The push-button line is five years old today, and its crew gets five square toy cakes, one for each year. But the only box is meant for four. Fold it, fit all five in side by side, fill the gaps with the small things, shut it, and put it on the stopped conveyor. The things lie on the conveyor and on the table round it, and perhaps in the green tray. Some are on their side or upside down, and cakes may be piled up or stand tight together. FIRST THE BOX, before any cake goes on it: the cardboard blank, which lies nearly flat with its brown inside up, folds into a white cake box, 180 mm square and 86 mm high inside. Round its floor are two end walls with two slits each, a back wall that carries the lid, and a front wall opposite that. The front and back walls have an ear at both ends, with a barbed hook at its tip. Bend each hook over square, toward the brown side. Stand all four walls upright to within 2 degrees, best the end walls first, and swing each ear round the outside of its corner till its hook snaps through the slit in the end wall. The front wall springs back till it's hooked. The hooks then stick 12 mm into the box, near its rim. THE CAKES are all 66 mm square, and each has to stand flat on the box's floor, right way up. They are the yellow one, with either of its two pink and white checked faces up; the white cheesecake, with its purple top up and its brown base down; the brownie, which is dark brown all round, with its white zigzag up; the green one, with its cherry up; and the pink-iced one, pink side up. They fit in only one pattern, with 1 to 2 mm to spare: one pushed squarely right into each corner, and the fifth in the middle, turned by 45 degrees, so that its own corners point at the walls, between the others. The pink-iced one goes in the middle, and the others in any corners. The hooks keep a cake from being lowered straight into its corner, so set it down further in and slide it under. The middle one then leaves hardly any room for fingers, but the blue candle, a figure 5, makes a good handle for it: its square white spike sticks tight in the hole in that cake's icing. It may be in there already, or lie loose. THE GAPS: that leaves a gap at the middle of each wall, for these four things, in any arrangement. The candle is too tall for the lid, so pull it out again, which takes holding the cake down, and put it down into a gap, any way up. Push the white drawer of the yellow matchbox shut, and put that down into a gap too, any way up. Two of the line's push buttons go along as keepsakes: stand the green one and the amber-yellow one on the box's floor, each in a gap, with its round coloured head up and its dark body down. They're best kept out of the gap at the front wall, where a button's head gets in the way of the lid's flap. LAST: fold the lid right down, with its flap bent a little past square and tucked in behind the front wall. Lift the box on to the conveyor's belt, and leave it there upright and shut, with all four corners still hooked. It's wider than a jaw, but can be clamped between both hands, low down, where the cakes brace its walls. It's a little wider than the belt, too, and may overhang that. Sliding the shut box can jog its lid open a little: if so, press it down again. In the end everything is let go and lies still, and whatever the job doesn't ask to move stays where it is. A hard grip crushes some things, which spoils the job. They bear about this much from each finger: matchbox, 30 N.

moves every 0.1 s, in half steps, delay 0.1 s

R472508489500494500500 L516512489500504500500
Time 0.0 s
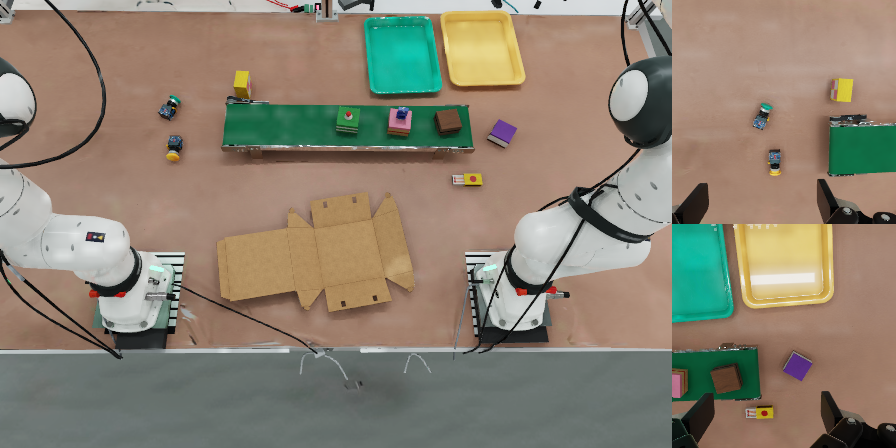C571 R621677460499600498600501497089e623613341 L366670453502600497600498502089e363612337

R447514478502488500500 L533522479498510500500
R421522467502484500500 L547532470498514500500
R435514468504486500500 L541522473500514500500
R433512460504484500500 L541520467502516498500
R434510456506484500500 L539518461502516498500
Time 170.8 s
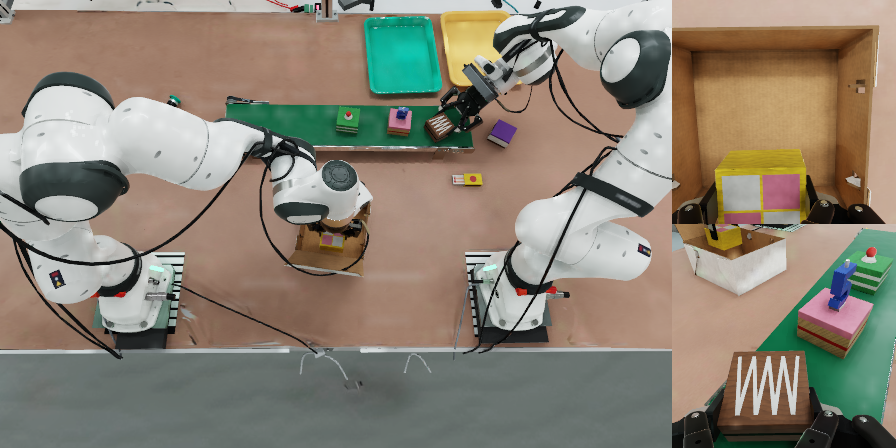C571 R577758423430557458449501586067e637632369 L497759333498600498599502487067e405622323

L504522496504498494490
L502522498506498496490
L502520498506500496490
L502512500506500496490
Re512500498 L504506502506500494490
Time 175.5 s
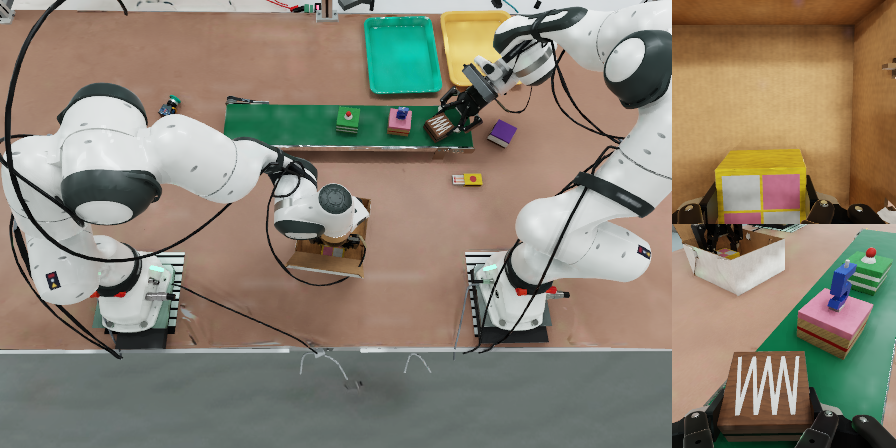C571 R577758423430557458449501586067e638632369 L497775330500600500599500487067e413628324

L496500500
L496500500
L496500500
L496500500
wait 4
R500500500500500500520 L498498500500500500514
R500500500500500500520 L498498500500500500508
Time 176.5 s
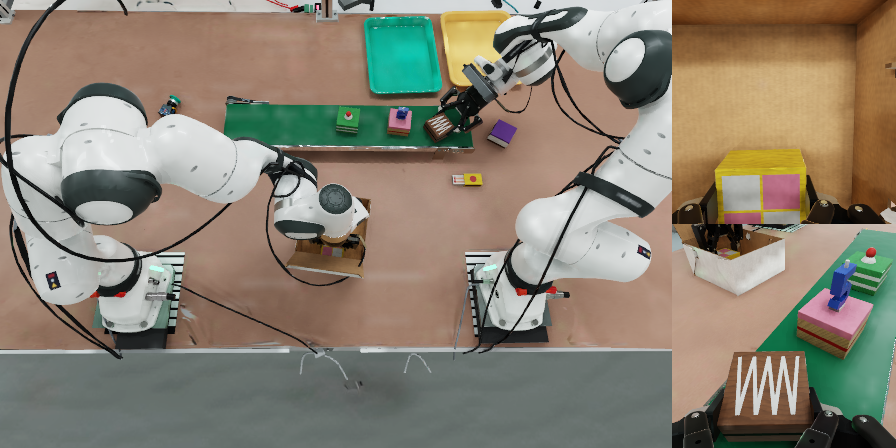C571 R577758423430557458449501586067e638632369 L497775330499600500599501487067e413628324

R500500500500500500520 L500498500500500500508
R500500500500500500510
hold
hold
hold
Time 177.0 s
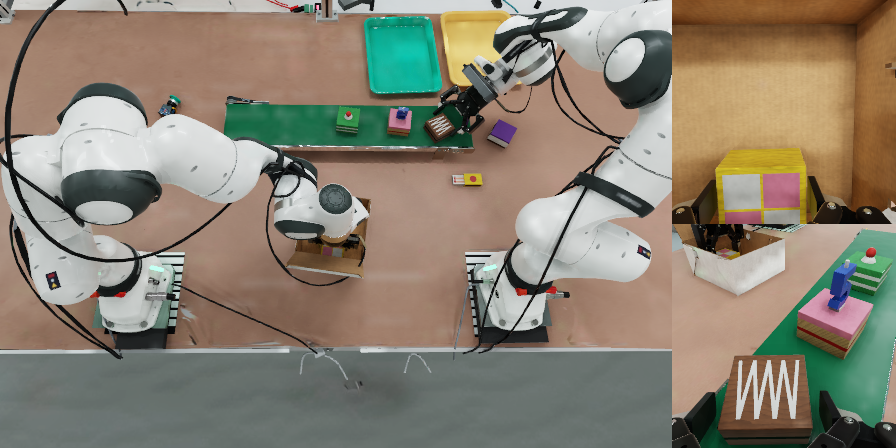C571 R577757423430557458449501586086e638631367 L497775330499600500599501487075e412628324

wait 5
R512474508 L498480500
R523448515 L498462500
R533424519502500498500 L498446500
R539410523504500494500 L496434498
R527430517511498480500 L494446494
R512456506517498469500 L494464492
R496478496519496461500 L490484490
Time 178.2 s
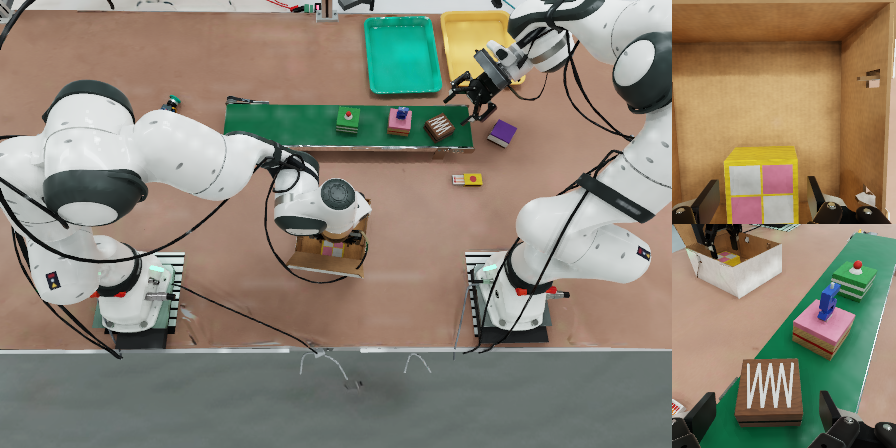C571 R583745427433564462450500587086e636625360 L498767332499600502599501487075e409625323

R488496486524496457500 L490496488
R487502482526498455500 L460498493494500500463
R489502484526498455500 L430496496494500498463
R493500484526498455500 L408492501494500498460
R494496486526498455500 L396486506494500496460
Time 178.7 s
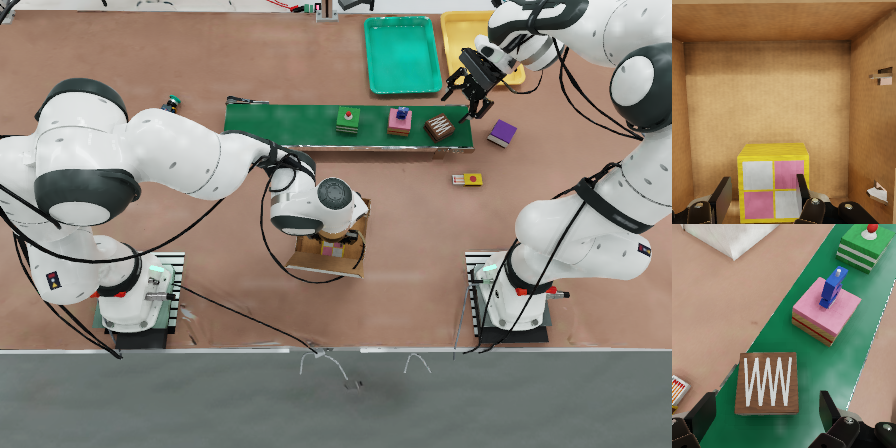C571 R580746426455585472449501586086e627617349 L492767331498600502599503488040e406623322

R496496488528500457500 L422482505496502494460
R494496490528500457500 L452482502496502494466
R494494490528500457500 L482500495496502494482
R492494490526498457500 L504520492496504494500
R492492492526498457500 L514538490496504494500
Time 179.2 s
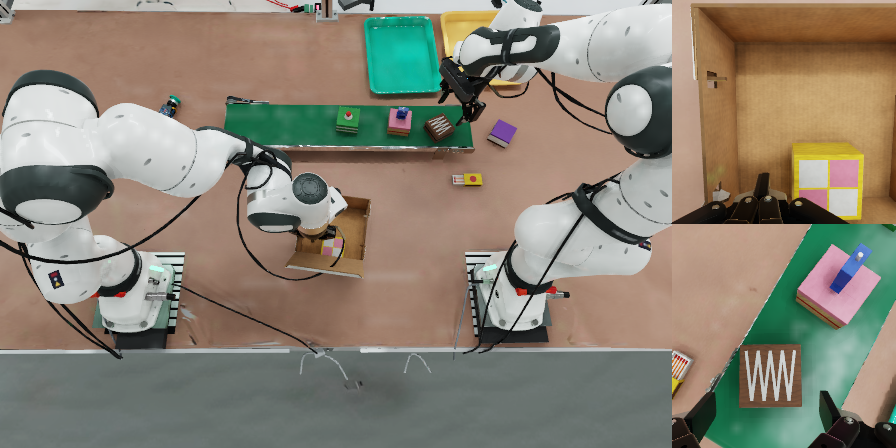C571 R579746424482598488449501586086e619612339 L482766333498600502599502488000e401619321

R490492494525498459500 L518552491496504496500
R492494496519500473500 L518548493496504496500
R494494498512500486500 L518538495
R500494502506500496500 L520526499
R504494506 L520516501
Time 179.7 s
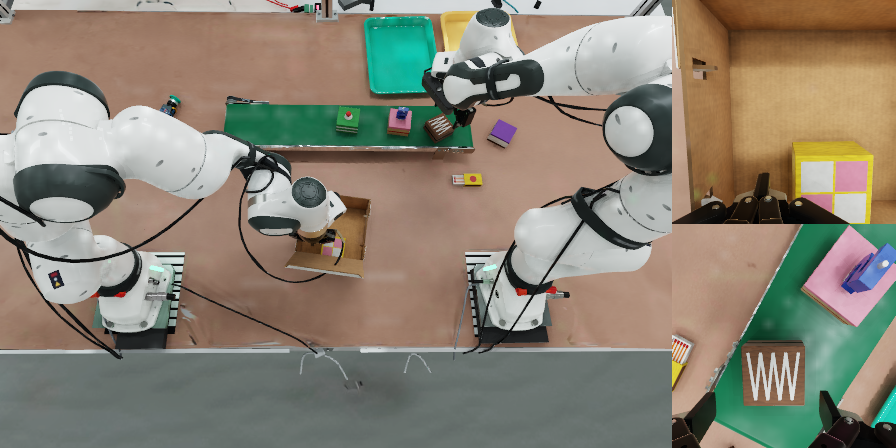C571 R578746423500600498449501586086e616611334 L482771332498600500599502488000e403621323

R502494506 L532512499
R502494506 L538514497
R502496504 L544514496
R500496504 L544514496
L544514496
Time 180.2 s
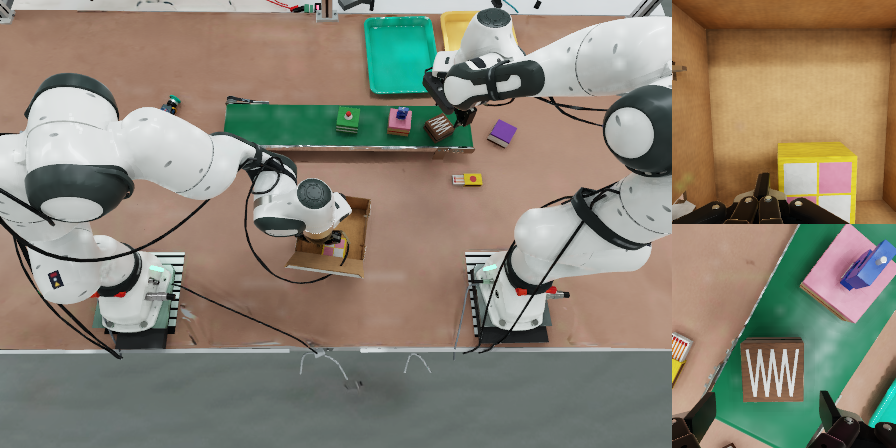C571 R579745423500600499449500586086e616611334 L488772331501600500599499487000e406623323

L544514496
R496500500 L542514495
L542514495
L542514497
L542512497
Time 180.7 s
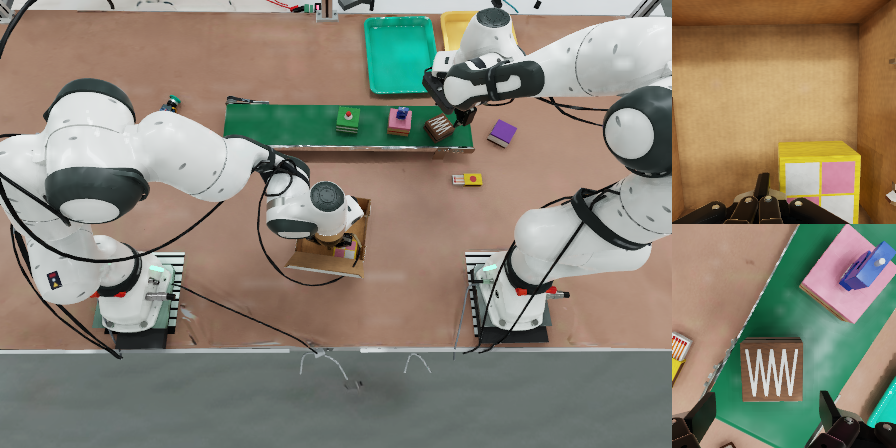C571 R578745423500600499449500586086e616611334 L496773329501600499599499485000e410626324

L530510499
L518508501
L508508502
L502506504
L488492512
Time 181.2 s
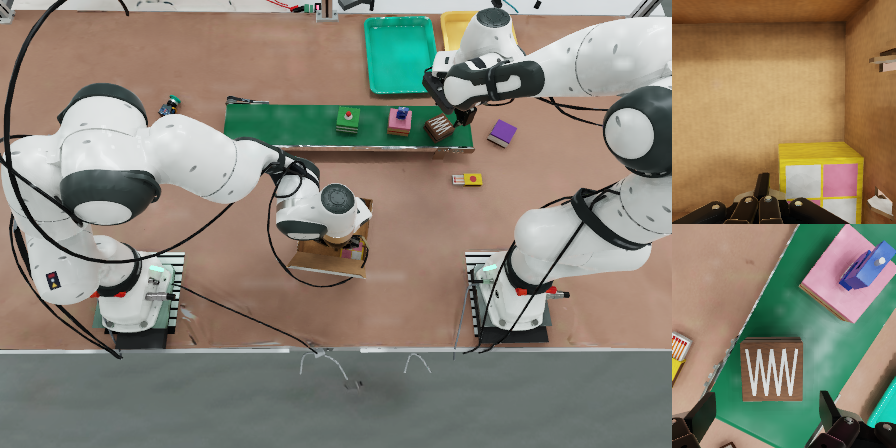C571 R578745423500600499449500586086e616611334 L499774329501600499599499486000e413628324

L475478519
L475450517
L476422513
L478398511500500500518
L478392507498500500518
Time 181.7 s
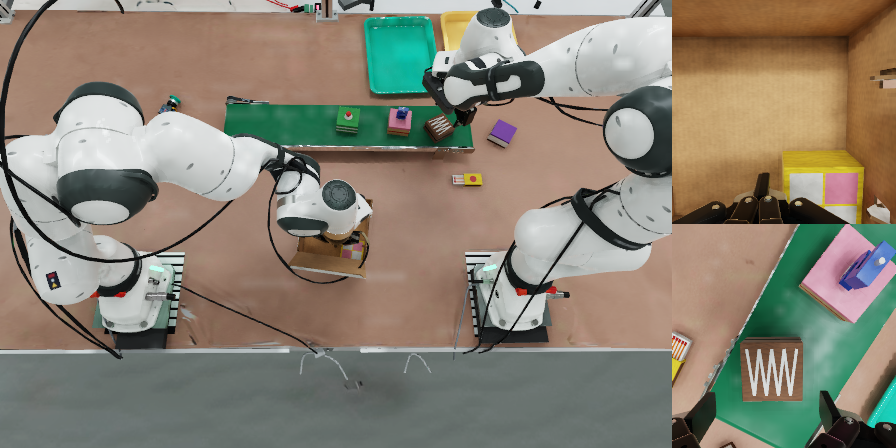C571 R578745423500600499449500586086e616611334 L499769332500600501599501487001e411626324

L478404503496500500518
L476422503494502500540
L476440503494502500540
L478454503492504500540
L478462501492504500540
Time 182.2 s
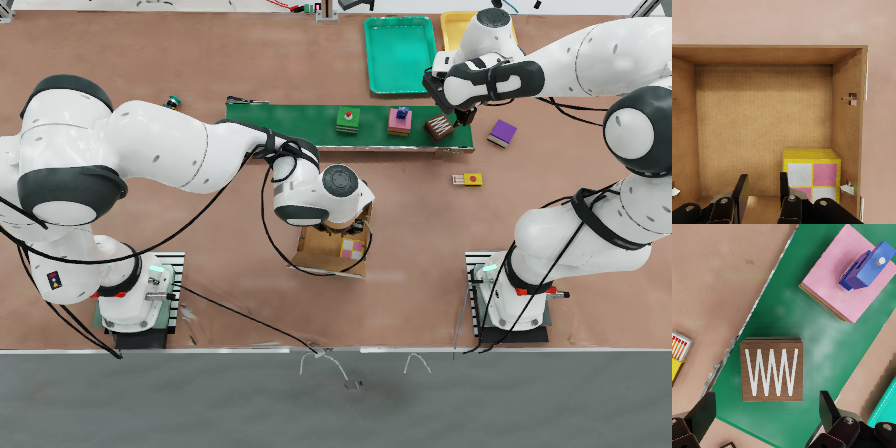C571 R578745423500600499449500586086e616611334 L499756336499600503599501488043e404621322

L480464499492504500527
L482466497492504500513
L484464495492504498500
L484464495492504498500
L484464495492504498500
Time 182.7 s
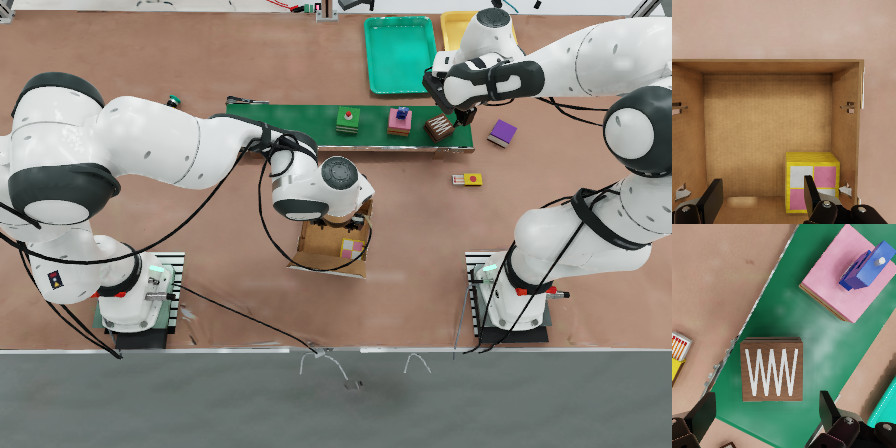C571 R578745423500600499449500586086e616611334 L499753338500600503599501488070e402620321

L482470493492504500500
L482476491492504500500
L484480489492504500500
L484482487492504500500
L484482487492504500500
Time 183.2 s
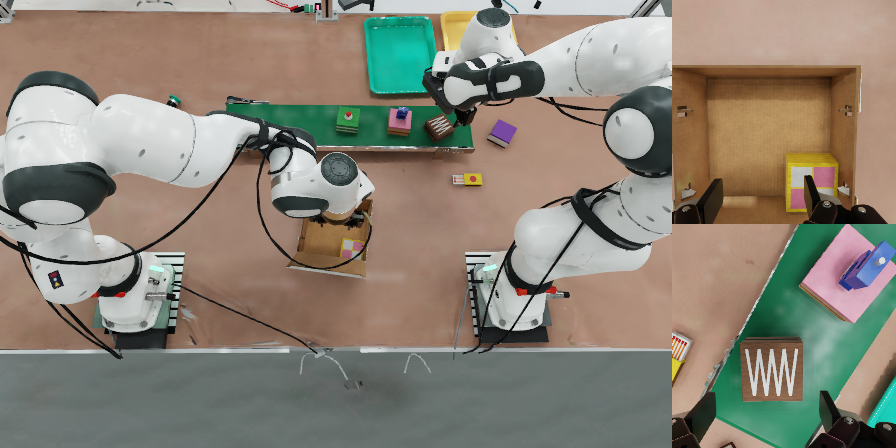C571 R578745423500600500449500586086e616611334 L498752338499600504599501488070e401619321

L486482488492504498500
L486484492494504498500
L486488496
L486494496
L490500496
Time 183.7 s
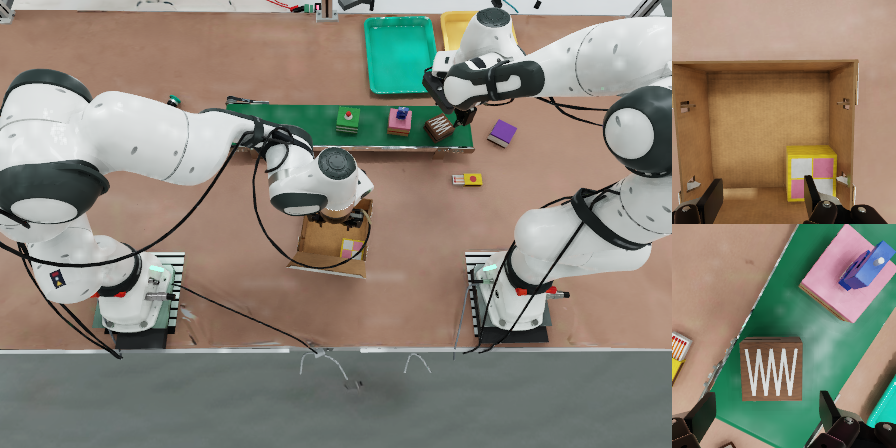C571 R578745423500600500449500586086e616611334 L497749337500600500599500487070e399618321

L496502498
hold
L504502500
L504502500
L504502500
L504502500
L506502500
L506502500
L504502500
L504502500
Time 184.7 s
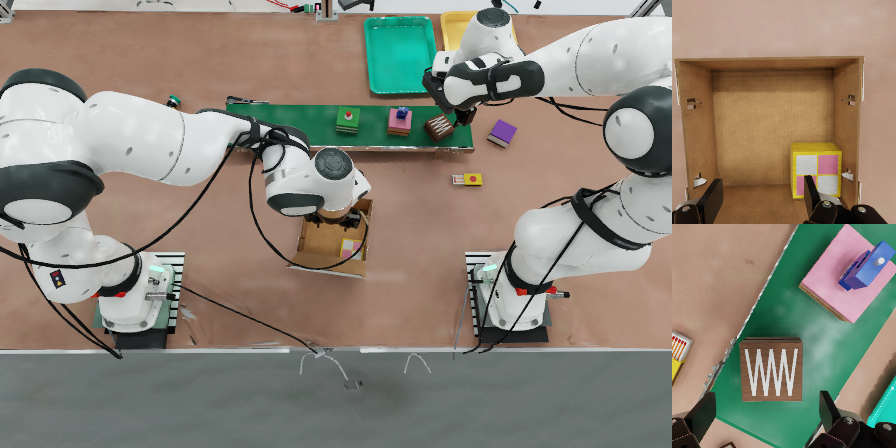C571 R578745423500600499449500586086e616611334 L496749337500600500599500486070e398617321

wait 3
L505502530
L508500560
L513498589
L513500579
L517502581498498502508
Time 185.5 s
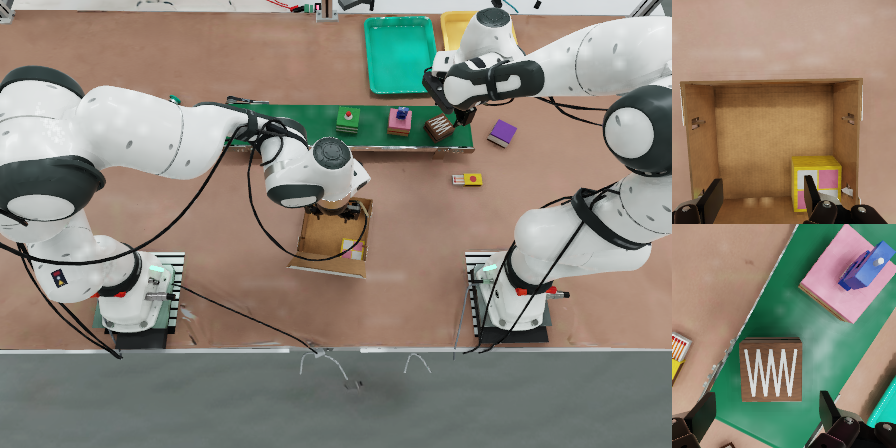C571 R578745423500600499449500586086e616611334 L496748346502600501599499487070e398618323

L519506579498498504508
L521506589498500504508
L520508571498500506500
L519508577496500506500
L519506581496500506500
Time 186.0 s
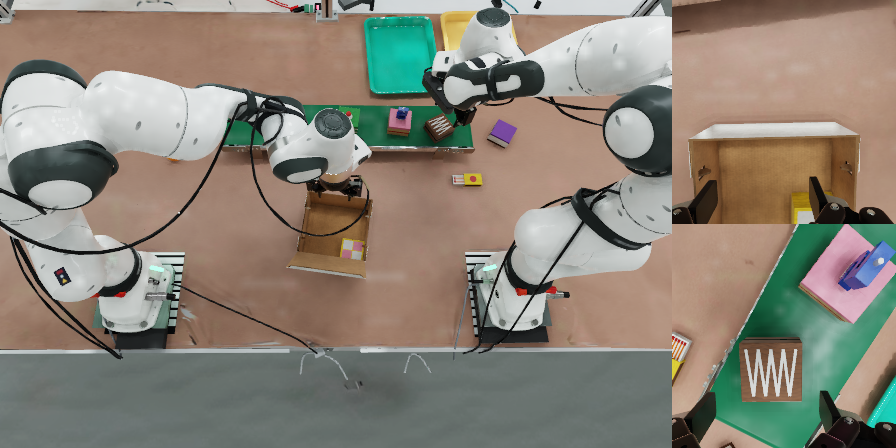C571 R578745423500600499449500586086e616611334 L498747360502600501599498487078e400620327

L521504591
L517506575
L517506579498500504508
L519508581498500504508
L521506591498500504508
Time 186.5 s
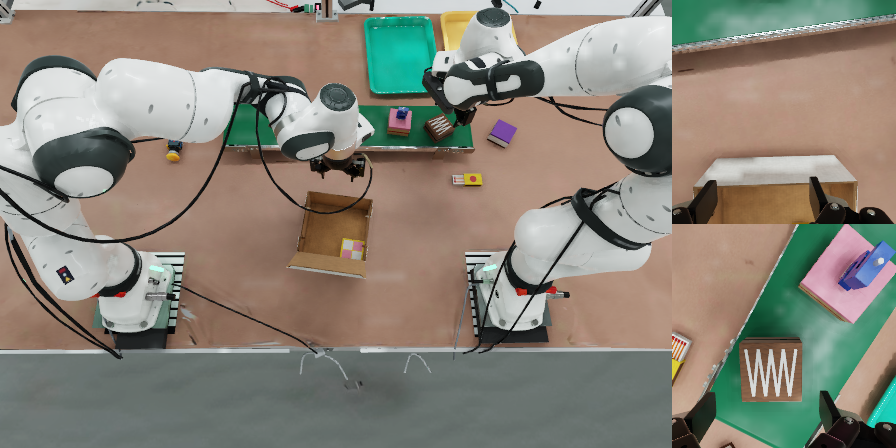C571 R578745423500600499449500586086e616611334 L500746374502600501599498487086e402623333

L517506577
L517508581498500506500
L517508585498500506500
L519506595
L517508577
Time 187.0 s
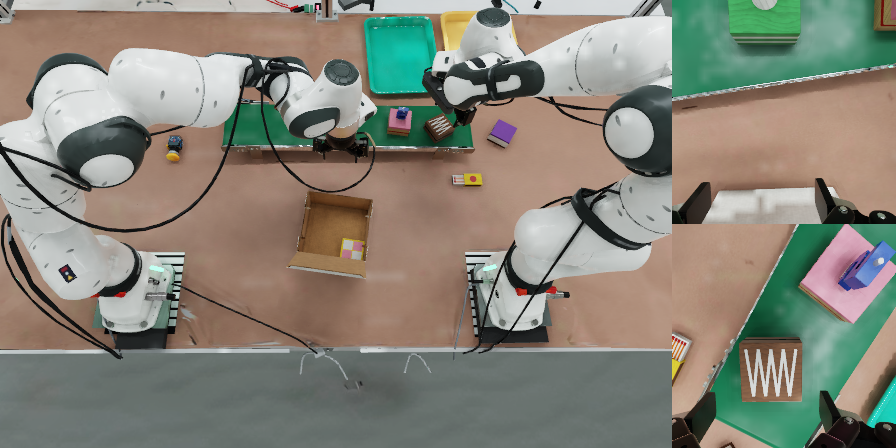C571 R578745423500600499449500586086e616611334 L502745389502600501599498488086e405627338

L517508581
L517508585
L519506597
L515508581
L517510585498498504500
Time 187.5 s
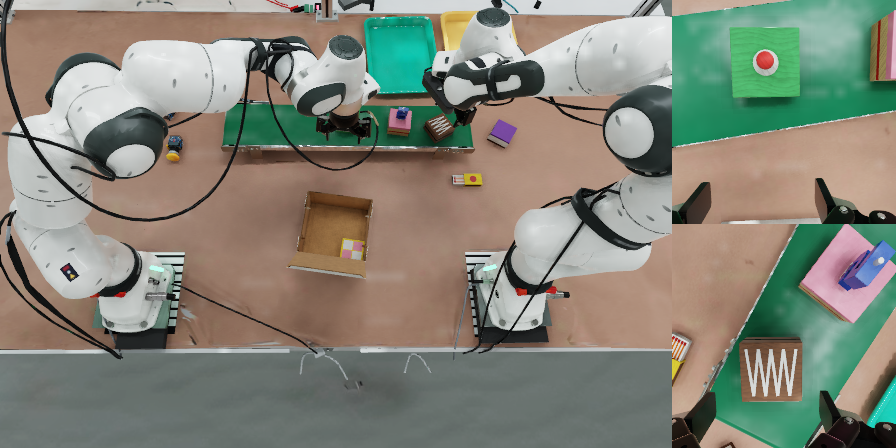C571 R578745423500600499449500586086e616611334 L504744404502600501599498488086e408634345

L517510589
L517508595
L515508581
L515510575
L514510563
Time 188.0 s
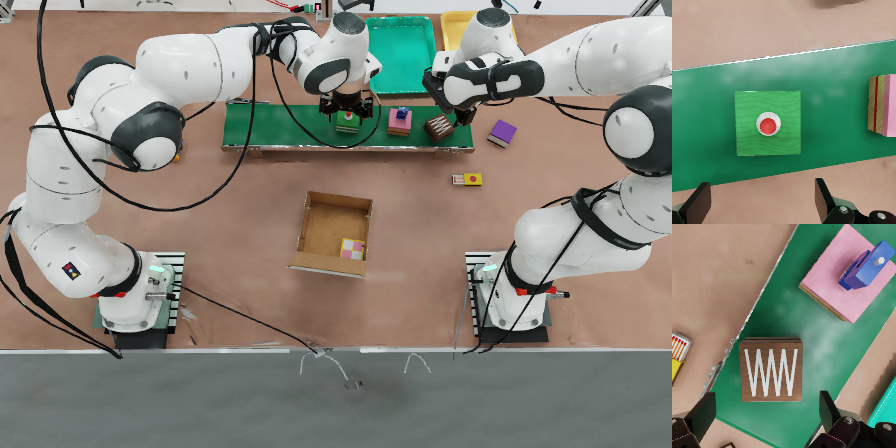C571 R578745423500600499449500586086e616611334 L505744417502600501599498488086e411641351

L514510557
L510510550
L508510546
L507510540
L505510534
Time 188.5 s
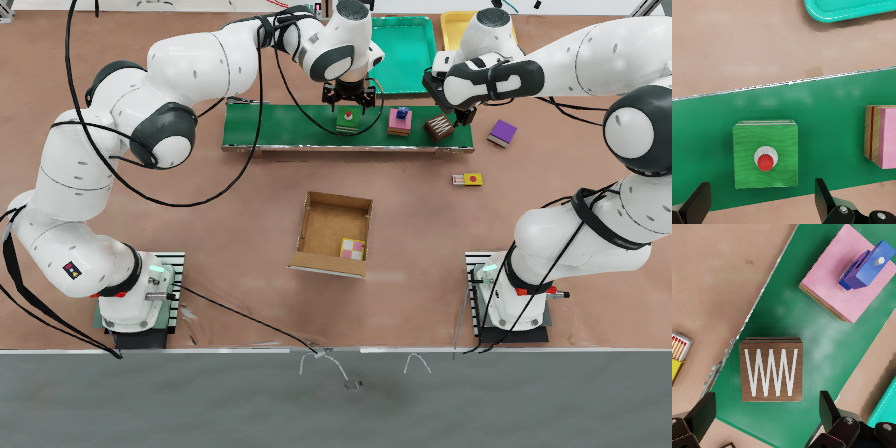C571 R578745423500600499449500586086e616611334 L507744425502600500599498488086e413648354

L503510532
L501510530
L501508530
L499508526
L499510520
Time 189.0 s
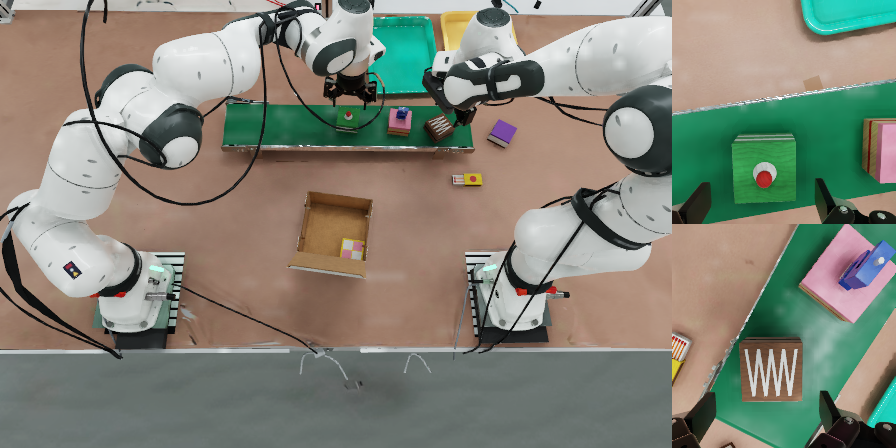C571 R578745423500600499449500586086e616611334 L508743429502600500599498488086e414651356

L498510514
L498510512
L496510510
L496510510
L498508510
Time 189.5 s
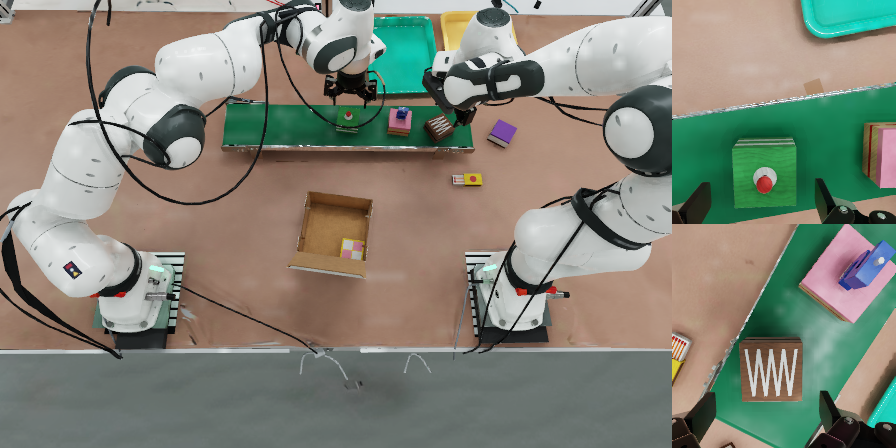C571 R578745423500600499449500586086e616611334 L508744430501600499599499488086e415654357

L500506508
L502502504
hold
hold
hold
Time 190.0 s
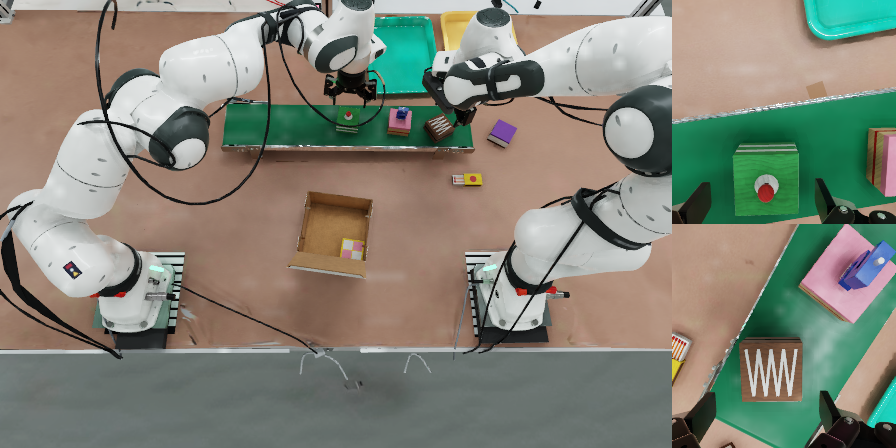C571 R578745423500600499449500586086e616611334 L508745431500600499599500489086e416656358

hold
hold
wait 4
L496518498
L496536498
L496534498
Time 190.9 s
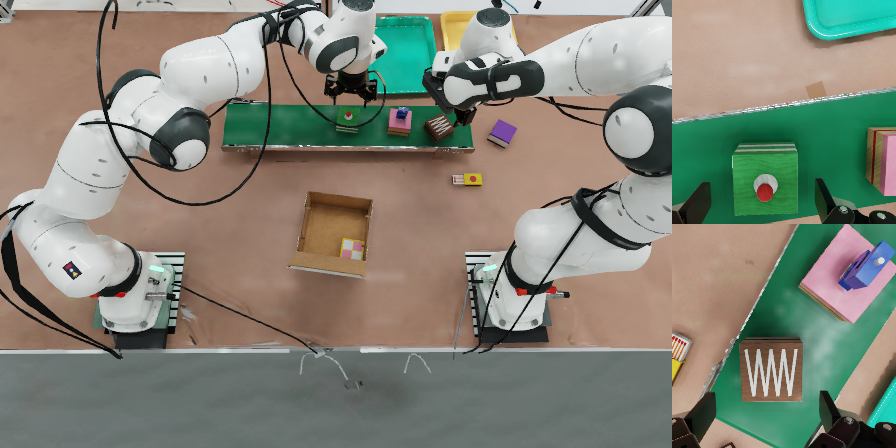C571 R578745423500600499449500586086e616611334 L507746430500600499599500488086e416656358

L500544500
L504544502
L504544502
L506534502
L506528502
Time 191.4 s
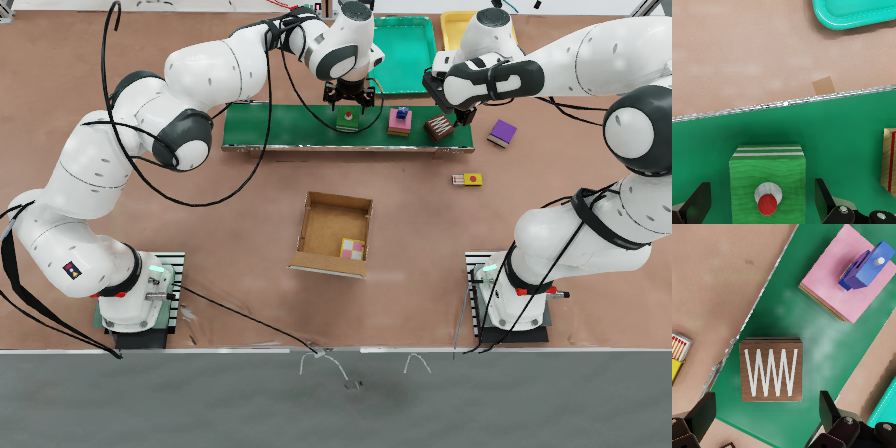C571 R578745423500600499449500586086e616611334 L507753430499600498599501488086e416658358

L506524504
L504524504
L504526504
L504528504
L504528502
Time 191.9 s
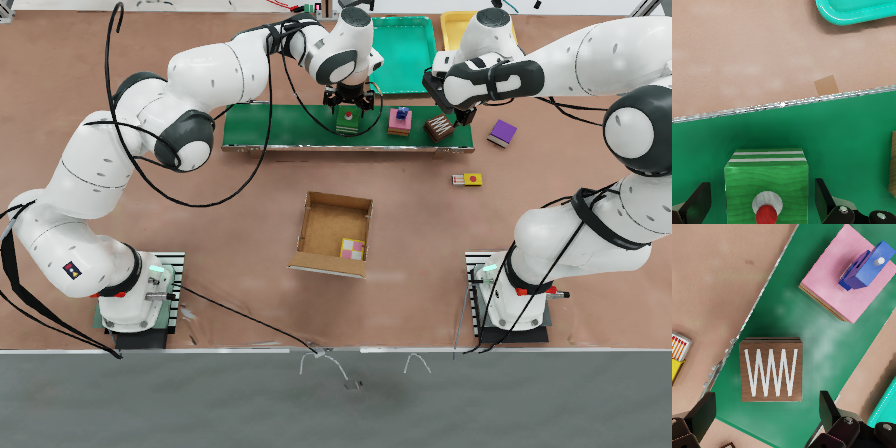C571 R578745423500600499449500586086e616611334 L507756430499600498599501488086e417659358

L506522504
L506516504
L506512504
L506508504
L506508504
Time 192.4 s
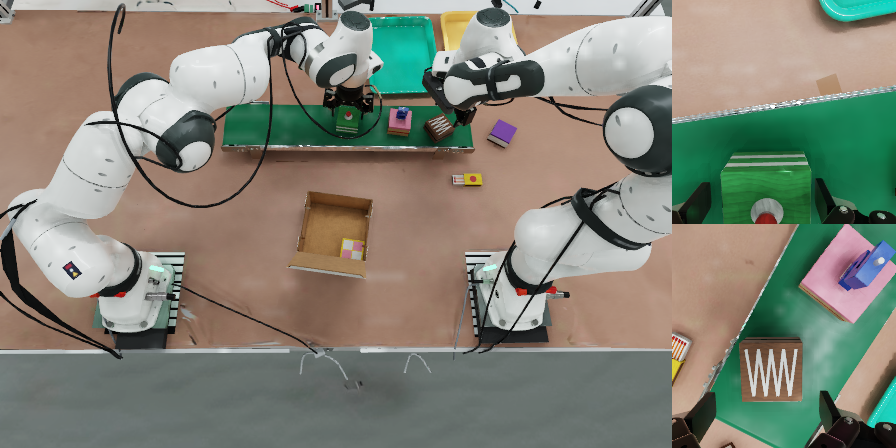C571 R578745423500600499449500586086e616611334 L507758429499600498599501488086e417659359

L506508504
L504508502
L502506502
hold
hold
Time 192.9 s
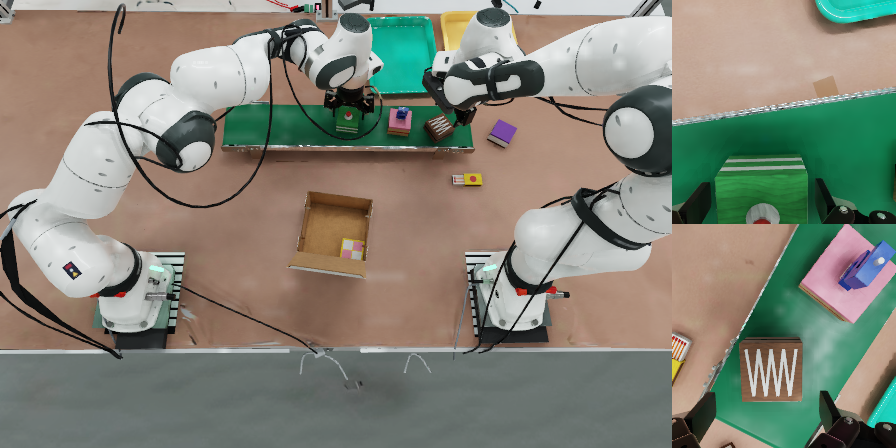C571 R578745423500600499449500586086e616611334 L507759430500600499599500488086e417659359

hold
L498498502500500502466
L498498502500500502466
L498498502500500502467
L498500500500500502484
